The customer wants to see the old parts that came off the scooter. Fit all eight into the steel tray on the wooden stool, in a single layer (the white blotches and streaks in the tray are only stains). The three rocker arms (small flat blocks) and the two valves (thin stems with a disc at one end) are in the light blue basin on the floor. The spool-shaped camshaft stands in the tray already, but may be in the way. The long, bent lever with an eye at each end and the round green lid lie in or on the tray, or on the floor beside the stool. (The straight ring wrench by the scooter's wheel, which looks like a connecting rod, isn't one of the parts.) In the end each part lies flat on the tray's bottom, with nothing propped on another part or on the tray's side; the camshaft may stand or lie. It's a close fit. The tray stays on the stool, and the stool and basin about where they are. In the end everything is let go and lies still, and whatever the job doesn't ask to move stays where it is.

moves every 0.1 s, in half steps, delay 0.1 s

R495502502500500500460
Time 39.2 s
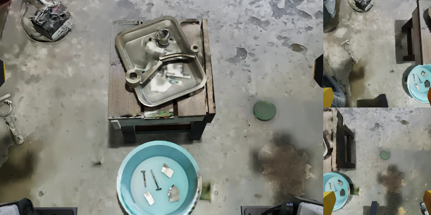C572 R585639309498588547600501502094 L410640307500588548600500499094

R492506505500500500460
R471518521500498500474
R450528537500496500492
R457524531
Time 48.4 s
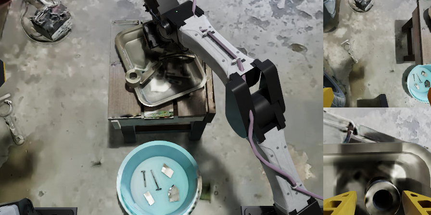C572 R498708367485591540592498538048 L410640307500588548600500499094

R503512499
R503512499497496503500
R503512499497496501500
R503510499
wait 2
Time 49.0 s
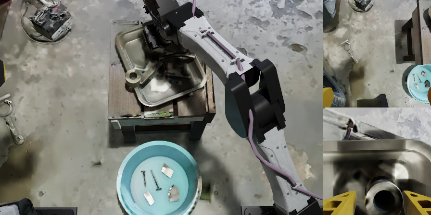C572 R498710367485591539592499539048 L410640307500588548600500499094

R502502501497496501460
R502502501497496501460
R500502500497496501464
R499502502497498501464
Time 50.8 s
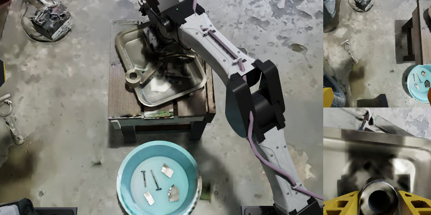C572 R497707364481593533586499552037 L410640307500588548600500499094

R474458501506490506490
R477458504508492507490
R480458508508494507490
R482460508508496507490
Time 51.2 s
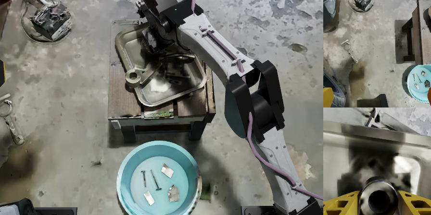C572 R496707363481593531584499554037 L410640307500588548600500499094

R482460508508496507490
R482460508508496507490
R482460508508496507490
R482460508508496507490
R482460508508496507490
R483460507506496506490
R487466506506496506490
R493478502
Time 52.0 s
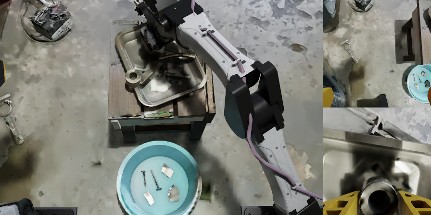C572 R494705364478592533583500555037 L410640307500588548600500499094

R498488499
R500488500
R500488500
R500488500
R500488500
R500488500
R500488500
R501488498
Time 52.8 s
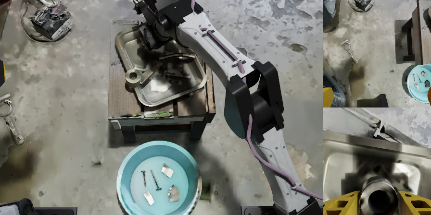C572 R494704364477591533583500556037 L410640307500588548600500499094

R501488498
R503490499
R503488499
R503490499
R503490499
R501496498
R499504497
R501506496
R500510494
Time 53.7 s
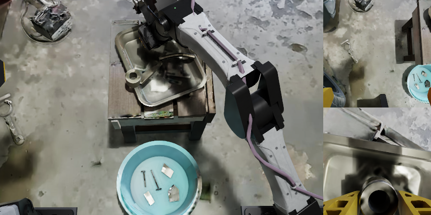C572 R493704365477591534583500556037 L410640307500588548600500499094

R500510494
R498512493
R499516491
R499518491
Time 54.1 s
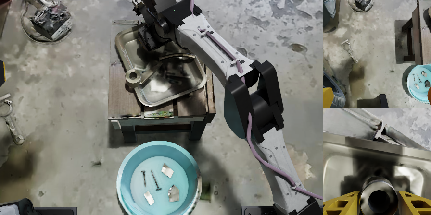C572 R493706364476591535583500556037 L410640307500588548600500499094

R500512494
R502508494
R504506495
R504506495
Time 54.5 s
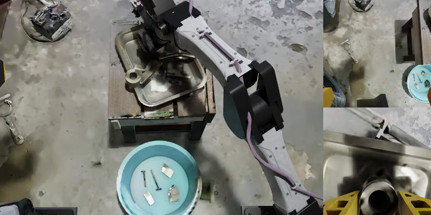C572 R492707364476591535582500557037 L410640307500588548600500499094

R504506495
R504506495
R504506495
R504506495
R504506495
R504506495
R504506495
R504506495
R504506495
R504504495
R503502497
R503502497
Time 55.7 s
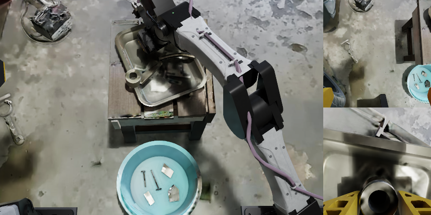C572 R493708364476591534582500557037 L410640307500588548600500499094

hold
hold
hold
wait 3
R500494500
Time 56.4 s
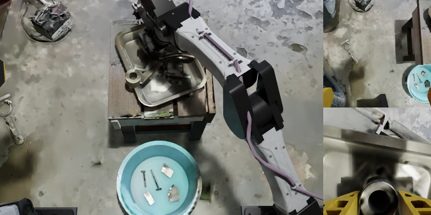C572 R493709363477591533582500557037 L410640307500588548600500499094

R500494500
R500494500
R499494502500502500514
R499492502500502500513
R499490502502502501511
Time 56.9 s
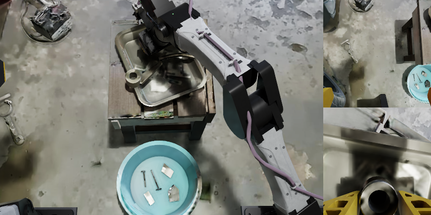C572 R493709363477592533582500557043 L410640307500588548600500499094

R499490504
R499492502
R499492502
R499492502
R499492502
R499478504
R498466506505502504500
R495450507509502505500 L506504502500502500460
R495442509511502506500 L511506504497502501460
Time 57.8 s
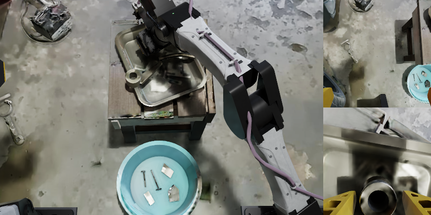C572 R493708363477591534582500557049 L410640307500588548600500499084

R495436507511502506500 L533520514494508504474
R496440505509502505500 L555532524492514505492
R499460504505502504500 L545532523492510504500
R510456502502500501540 L545536523492508505500
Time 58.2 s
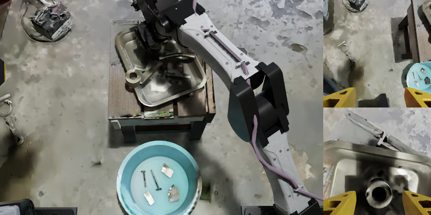C572 R492699365473588539582500557049 L416642309503589546600501492048

R522446497499498496540 L552536525493510508500
R528432499499494496525 L566542530490514509500
R520436509504496499506 L541534521491508507500
R540446506506494500500 L539534521492508505500
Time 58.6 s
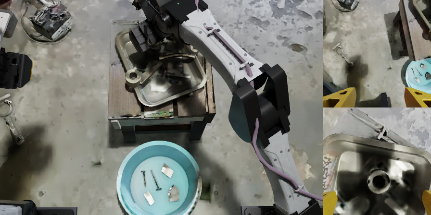C572 R494694362475590536581499558092 L426648313504591542598504483048

R571464498501492496500 L547532523494510506500
R595478490496492492500 L564540530491514507500
R578490496498492493500 L548534522492510505500
R573500492496490492500 L547532523494510506500
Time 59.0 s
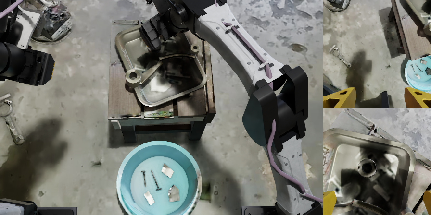C572 R503687361476590536580498560094 L434653317504593537597505474048

R576508485494488494500 L552528527496512505500
R589506479492488493500 L567536533494516506500
R572500488496492494500 L550524527496510505500
R572496490498490495500 L553516530499512504500
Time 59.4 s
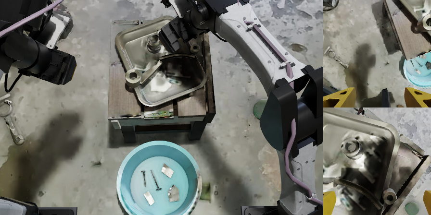C572 R514687359477592533578496563094 L442661320504595530594506466048

R574502484496488494500 L559508536504514501500
R587506478494488494500 L572516543502518501500
R572504488496490494500 L554514532499512502500
R573502486496490494500 L554514532499514502500
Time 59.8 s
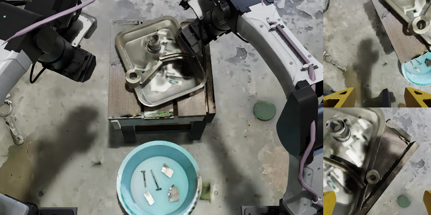C572 R526685356479592532575495565094 L451666323505597526591507458048

R575504480493488495500 L564512536502516501500
R588506475491486495500 L576518538500520500500
R571508479491490495500 L559514530500518500500
R570508478491488495500 L559516530500518500500
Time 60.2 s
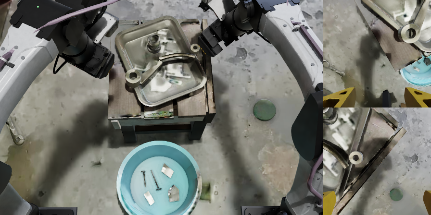C572 R538684355480593531573493568094 L460671328505597522587507451048

R573510473489486494500 L567514533498520499500
R587510470489486494500 L579522535496524499500
R571508479491490495500 L561520524496518499500
R570510477491488495500 L560520522496518499500
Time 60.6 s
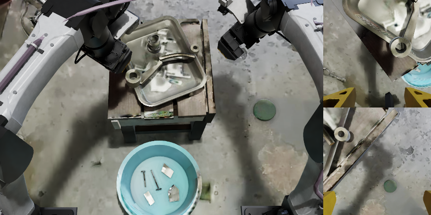C572 R550683352482594528570493571094 L468676333505598519582507444048

R572516473491486497500 L566516524497520497500
R586520469489484496500 L579522529496524494500
R569518474491488497500 L563522519495520496500
R565526475491486495500 L555524513495518496500
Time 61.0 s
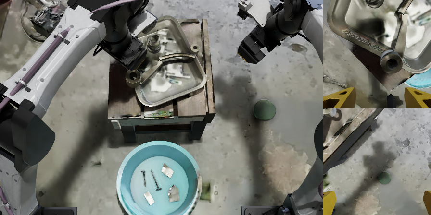C572 R561684350484595525567492574094 L477680337505599515577506437048

R565536473489484496500 L553522513497516497500
R577542470487484495500 L558524515498518495500
R562536476489488496500 L548522509498514495500
R554552473487486495500 L537522503499510497500
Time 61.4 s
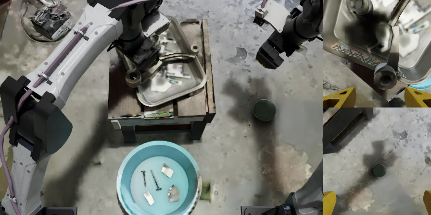C572 R572687348486596523563491577094 L483685339506599512572504431048

R553566472487484495500 L530520500501506498500
R563580474485484495500 L531524503503504499500
R552566480486488497500 L527522501
R543582482484486496500 L518526498
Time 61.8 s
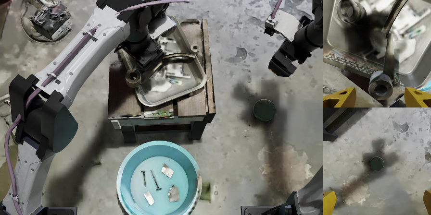C572 R580692345487597520558491581094 L486687340507599513571504429048

R539602480482486496500 L512528496
R543622475479486494500 L510530495499500502500
R537604473480490497500 L509528493
R533602474481490495500 L507518492
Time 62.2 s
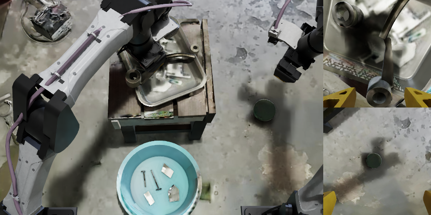C572 R585701345488598518553491584094 L487690340507599513570504429048

R529606479482490496500 L508508495
R529622474481490495500 L508504495
R524608468478492496500 L508502496
R525606466479492494500 L508502496
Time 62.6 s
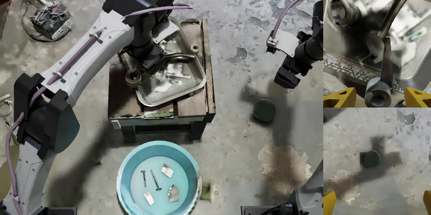C572 R588713345489598515549492587094 L487691340507599512570504429048

R524608475483492494500 L508502496
R525622471481492495500 L508502496
R522608463478494496500 L508502496
R523606461478492496500 L508502496
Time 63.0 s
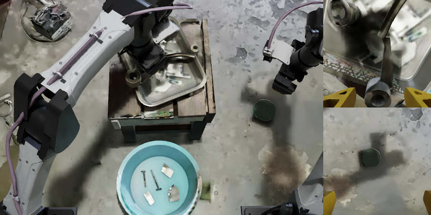C572 R590724345491599513545492589094 L487691340507599512570504429048

R524608468481492495500 L508502496
R527622467481490495500 L503502497
R524604464480494497500
R523600466480492497500
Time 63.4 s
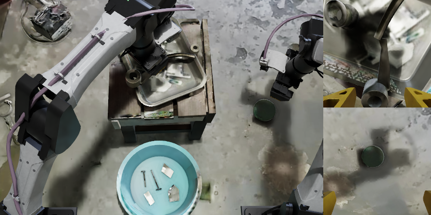C572 R592737344493599509541495591094 L488692339507599512570504429048

R525602473482492496500
R526616475483490494500
R524594475485494495500
R525590477487494495500
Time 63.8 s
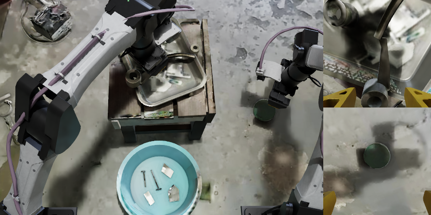C572 R593749342494600503537499593094 L488692339507599512570504429048

R528594487489492496500
R529610485487492495500
R523592472484494496500
R518586473487494495500
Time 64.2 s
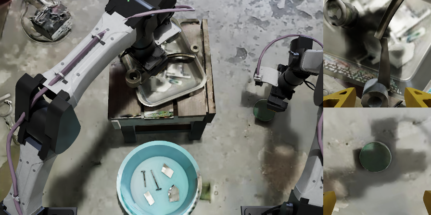C572 R595760342496600501534500594094 L488692339506599512570504429048

R519580483491496495500
R517582487491496495500
R513576475489498496500
R511568474489498496500
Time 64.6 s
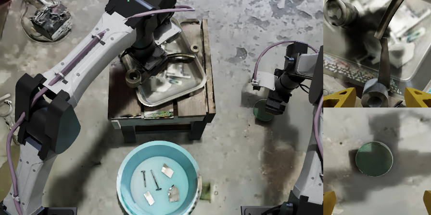C572 R596769343498600501532500595094 L488692339506599512570504429048

R510560478491498495500
R509558482493498495500
R506556477491500497500
R505556474491500497500
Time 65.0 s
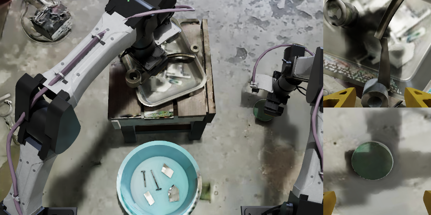C572 R597773344499600501532499595094 L488692339506599512570504429048

R505550474491500497500
R505550474490500498500
R504550476490500498500
R503550475491500497500
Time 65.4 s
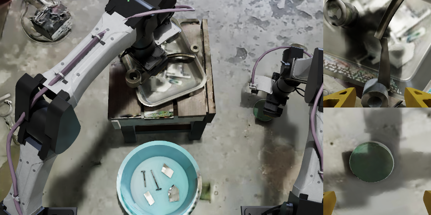C572 R598776344500600501532499595094 L488692339506599512570504429048

R501544473490500498500
R501540473490500498500
R501536475490500498500
R501536473490500498500
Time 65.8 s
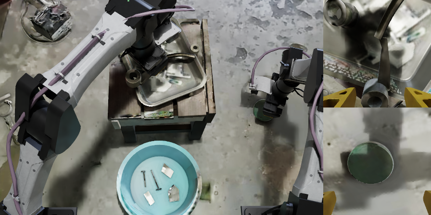C572 R598777344501600502532498595094 L488692339506599512570504429048

R501538473490500498500
R501538473490500498500
R499538472490500498500
R499538472490500498500
R499538472490500498500
R499538472490500498500
R499538472489500500500
R499532472489500500500
R500518483494500500500
R503508492
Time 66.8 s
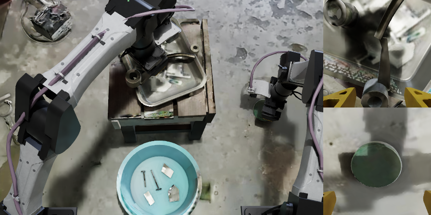C572 R598781342501600499532501595094 L488692339506599512570504429048

R503506492
R501506492
R500506494
R501506492
R501506492
R500506494
R501506492
R501506492
R501506492
R501506492
R501506492
R501506492 L506512502
R500506494 L509524503501502498500
R500506494 L513542500499502496500
R501504498 L514552497498504495500
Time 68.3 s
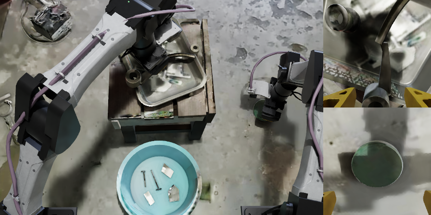C572 R598781341501600498532501595094 L489694340508599514570505429048

L512538491495504496500
L512530491495504496500
L515528493496504494500
L513530492495504496500
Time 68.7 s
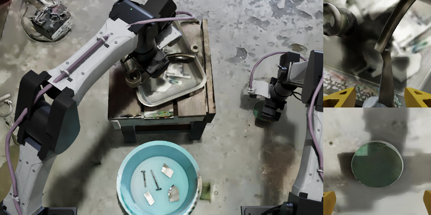C572 R598781341501600498532501595094 L490700341509598515570505429048

L510528489495504496500
L510528491495504496500
L507528488494504498500
L508518490494504498500
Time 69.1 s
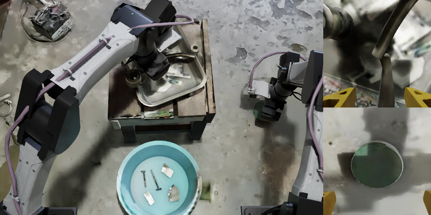C572 R598782341501600498532501595094 L490703341510598515570504429048

L508520490494504498500
L509522493494504498500
L508524490494504498500
L508522490494504498500
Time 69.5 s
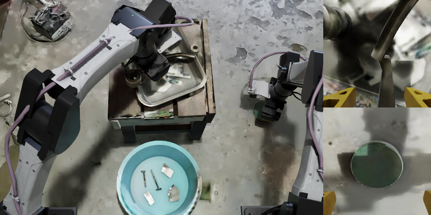C572 R598782341501600498532501595094 L490705341510598515570504429048

L506520489494504500500
L508514490494504498500
L507514492494504498500
L507514492494504498500
L507514492494504498500
L507514492
L507514492
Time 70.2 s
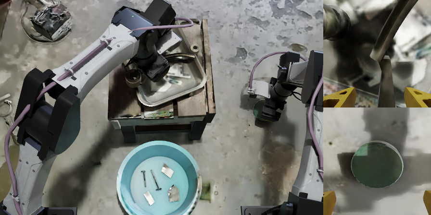C572 R598782341501600498532501595094 L490705341510598515570503429048

L507514492
L504514495
L502514494
L501514496
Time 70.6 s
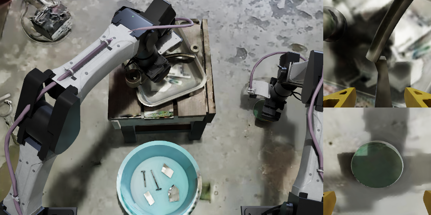C572 R598782341501600498532501595094 L491705340512598514570502428047

L501514496
L501514496
L501512496
L501514496
L501512496
L501514496
L501514496
L501512496
L501512496
L501512496
L501512496
L501514496
L501512498
L499512497
L499512497
L499512497
L499514497
L499514497
L499514497
L499514497
L499514497
L499514497
L499514497
L499514497
L499512497
L499512497
L499512497
L499512497
L499512497
L499512497
L499512497
L499510497
L499510497
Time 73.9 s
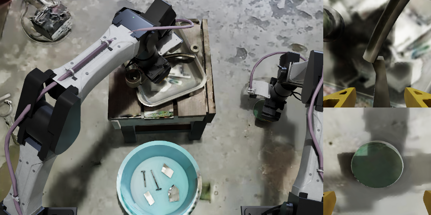C572 R598782341501600498532501595094 L491706340512598513569502428047

L500510500
L500510500
L500508500
L500510500
L500510500
L500508500
L500510500
L500510500
L500508500
L500510500
L500512500
L500516500499500504500
L501516498
L498514499
L497510501
L497510503
L497510503
L497510503
L497510503
L497510503
L497510503
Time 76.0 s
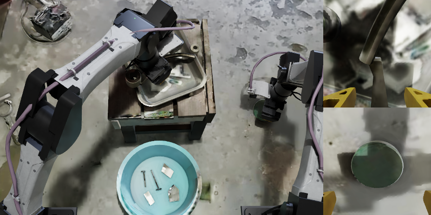C572 R598782341501600498532501595094 L491707339511599513569501427047

L497508503
L497502503
L499498504
L499496504
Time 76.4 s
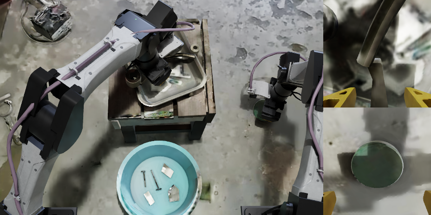C572 R598782341501600498532501595094 L491708339511599512569501427047

L499496504
L499496504
L499496504
L499496504
L499496504
L499496504
L499496504
L499496502
L499496502
L499496502
L499496502
L499496502
L499496502500498500460
L499496502500498500460
L501496503501500498477
L501496503501500498483
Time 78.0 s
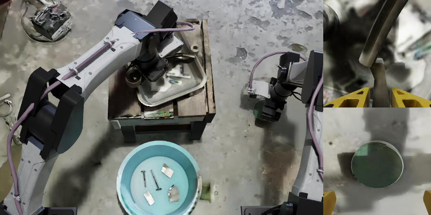C572 R598782341501600498532501595094 L491708339510599512569502428019

L502498501501500498482
L501498503501500498482
R499516496 L501484503503500497490
R500534494 L502472505506500496490
R498552489 L504460506506500494490
R498560489 L505446508510500491490
